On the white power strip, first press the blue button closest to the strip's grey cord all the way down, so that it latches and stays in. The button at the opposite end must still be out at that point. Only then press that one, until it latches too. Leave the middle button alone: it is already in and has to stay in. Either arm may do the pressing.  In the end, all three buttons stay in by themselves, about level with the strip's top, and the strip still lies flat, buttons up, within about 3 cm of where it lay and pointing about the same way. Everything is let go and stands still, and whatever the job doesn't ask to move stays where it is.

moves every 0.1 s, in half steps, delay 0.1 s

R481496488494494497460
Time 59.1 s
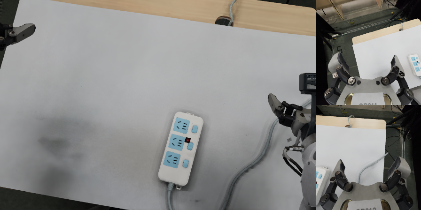C574 R569699309502557582600501496127e557695187 L425655335536555575590502456126e380665227

R461492478487486495460
R445486472483480494460
R440486466481478492460
R445486472485480494460
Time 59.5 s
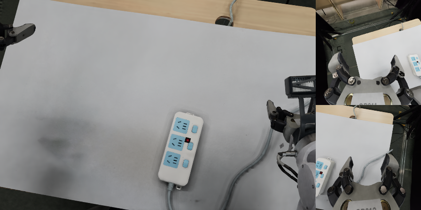C574 R561699304497566575600498506076e559695188 L425655335536555575590502456126e380665227

R443488472485480494460e534494517
R438492466483480492460e575484524
R444494470485480492460
R446498469485478492475
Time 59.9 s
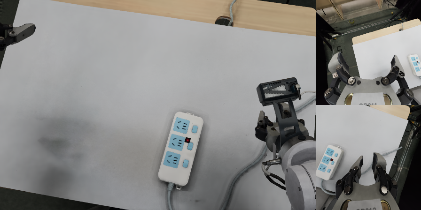C574 R549698297490575565598496520016e570691193 L425655335536555575590502456126e380665227

R446502466481478488493e675396576
R452502469483480488500e631400579
R455504471485478488500
R442508468483478490500
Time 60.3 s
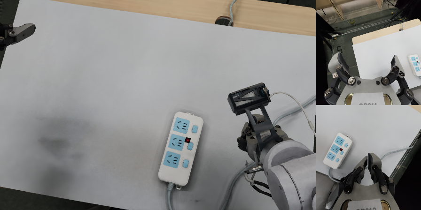C574 R538699290485584553594495534000e597676206 L425655335536555575590502456126e380665227

R451510471485480490500e537426581
R455512473485480490500
R448516469483480490500
R449516471483480492500e494450577
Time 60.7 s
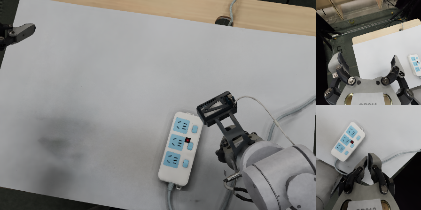C574 R527701283483590540588495548000e603663221 L425655335536555575590502456126e380665227

R453518473485480490500
R455518477487484491500
R457518474485484494500
R470516481489488495500e480476542
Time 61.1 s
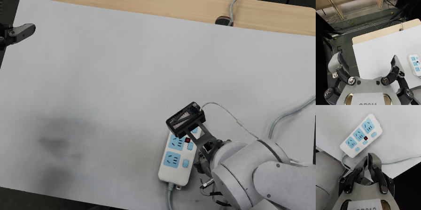C574 R516705277483595527581497559000e599657234 L425655335536555575590502456126e380665227

R476514486491490495500
R481512490493492495500
R483510490494494497500
R487508491496496498500e493470525
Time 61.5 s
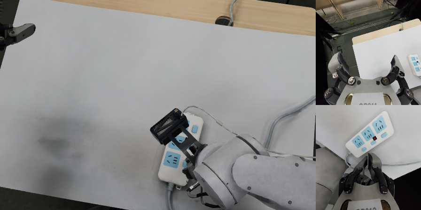C574 R511707274485597520576499564000e596654240 L425655335536555575590502456126e380665227

R489506493496496498500e497462526
R496504500498496496500
R492506497498496496500
R489506495496496498500
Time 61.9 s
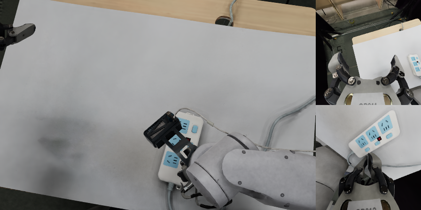C574 R509709272485598516574500567000e594649244 L425655335536555575590502456126e380665227

R493504495e494468521
Re500466516
R505500506
hold
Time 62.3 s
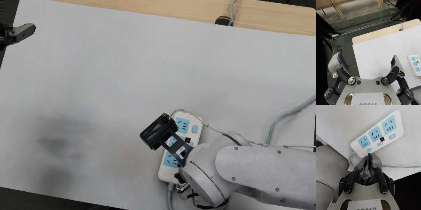C574 R508709271485598514574501568000e593646246 L425655335536555575590502456126e380665227

hold
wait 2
R501518506
R503536510
R504546504
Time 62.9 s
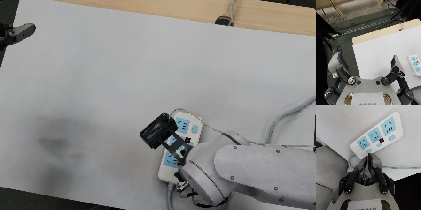C574 R508711272485598515574501568000e593646247 L425655335536555575590502456126e380665227

R502544500e496496504
R502534498e497486508
R504522502
R504514500
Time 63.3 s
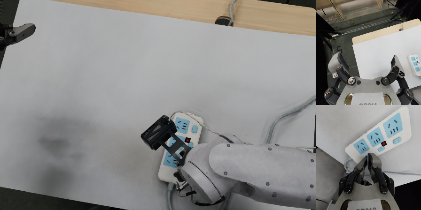C574 R508719273485598515574501568000e593646247 L425655335536555575590502456126e380665227

R504512500
R506514497
R508516497
R510514497e500490504
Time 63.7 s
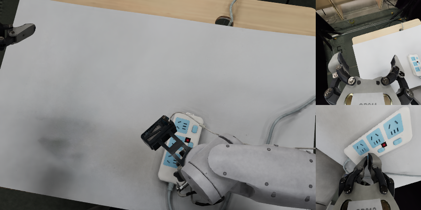C574 R508720273484598515573501568000e593646247 L425655335536555575590502456126e380665227

R510514497e500488504
R512512495
R512512495
R510512495
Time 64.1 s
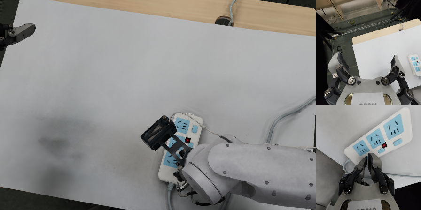C574 R507720273484597516573501568000e593645247 L425655335536555575590502456126e380665227

R510512495
R508502495
R506490497
R506478503
R503468514
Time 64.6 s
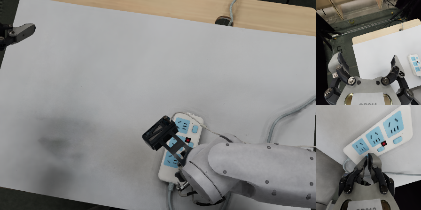C574 R508719273485598514574501568000e593644248 L425655335536555575590502456126e380665227

R507464531
R511464543
R516464553e501462510
R513464551e499460512
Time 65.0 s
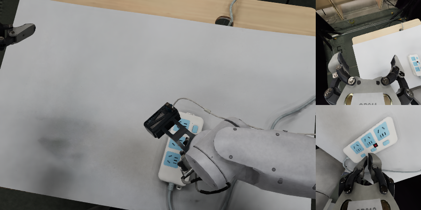C574 R510712278485598514573502568000e593640249 L425655335536555575590502456126e380665227

R510478535
R503492514
hold
hold
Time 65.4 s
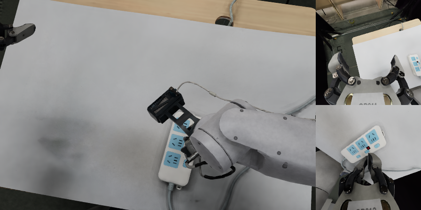C574 R511709284485598515574501568000e593636250 L425655335536555575590502456126e380665227

R505510513
R511520529
R514532537
R512538537
R509538523
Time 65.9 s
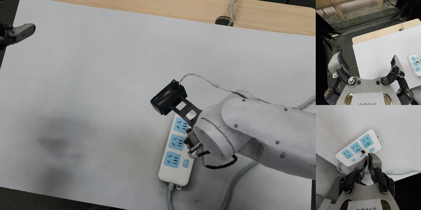C574 R513713290485598515573501568000e593637250 L425655335536555575590502456126e380665227

R505536512
R502530502e494504505
R500524500e494500505
R504516500
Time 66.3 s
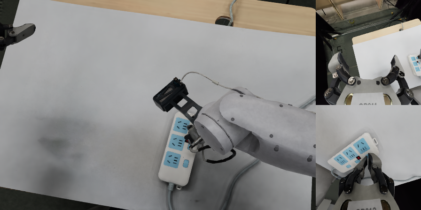C574 R514719292485598515574501568000e592639250 L425655335536555575590502456126e380665227

R506514497
R508516495
R510516495
R510516495
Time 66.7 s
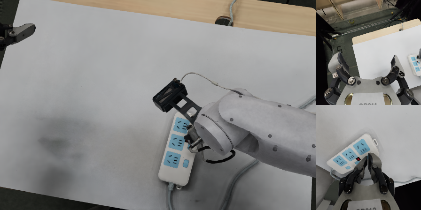C574 R513720293484598515573501568000e591639250 L425655335536555575590502456126e380665227

R509518493
R509516493
R509516493
R509516493
R509516493
R509516493
R509516493
R508502495
R504490496
R504474496498500496540
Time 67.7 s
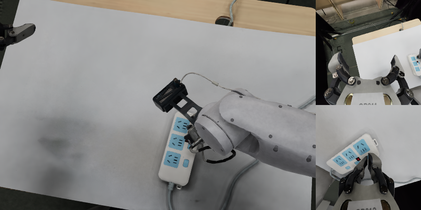C574 R514720292485598515573501568000e592638250 L425655335536555575590502456126e380665227

R500458500500500498540
R496446502502500500540
R498440502502498502540
R498442504502498502540
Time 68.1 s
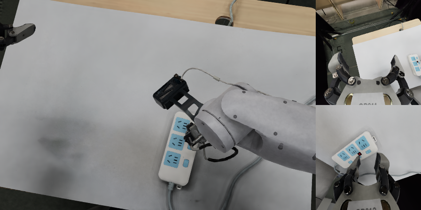C574 R514712292486598514574501568048e592635251 L425655335536555575590502456126e380665227

R499446506500500500540
R498460504500500500540
R498470504502500500540
R500486500500500500527e500478502
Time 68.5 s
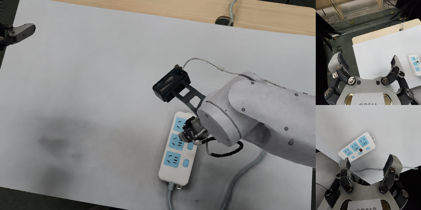C574 R514703293486598515573500568106e593631251 L425655335536555575590502456126e380665227

R500494500500500500512e500482502
hold
hold
hold
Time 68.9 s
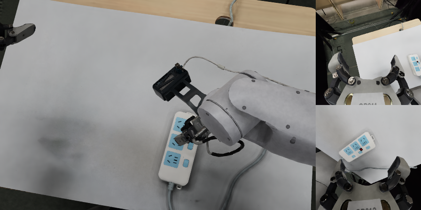C574 R514701293486598514574501568125e593628251 L425655335536555575590502456126e380665227

hold
hold
hold
hold
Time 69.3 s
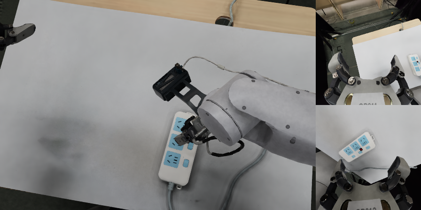C574 R514701293486598515574500568125e593628251 L425655335536555575590502456126e380665227

hold
hold
hold
hold
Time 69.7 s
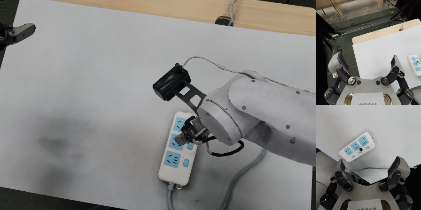C574 R514701293486598515574500568125e593628251 L425655335536555575590502456126e380665227

hold
hold
hold
hold
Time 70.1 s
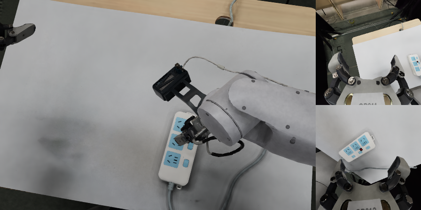C574 R514701293486598515574500568125e593628251 L425655335536555575590502456126e380665227

done
